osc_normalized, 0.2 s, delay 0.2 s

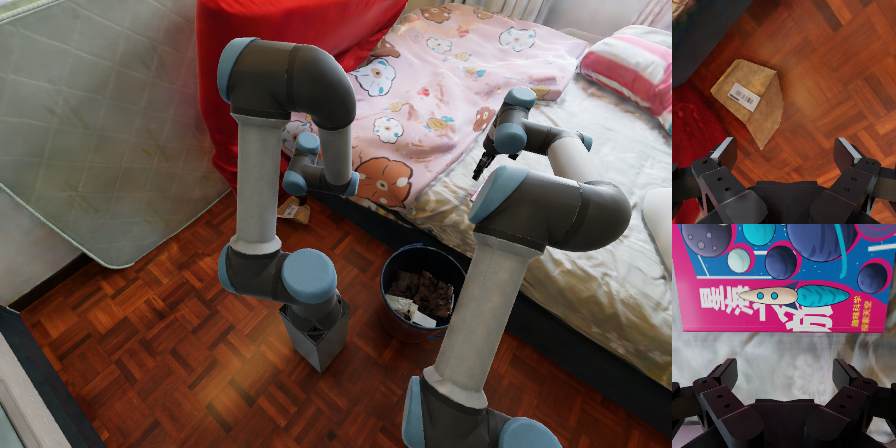R 733 137 462, 1 0 -100, -100 -2 -1, 85. L 312 630 320, -5 20 -98, -63 -76 -12, 85. Camera -194 10 1275, 43 37 -83, 66 -75 1

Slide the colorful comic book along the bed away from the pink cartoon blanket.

[0.000, -0.027, -0.062, 0.000, 0.000, 0.000, -1.00, 0.000, 0.000, 0.000, 0.000, 0.000, 0.000, -1.00]
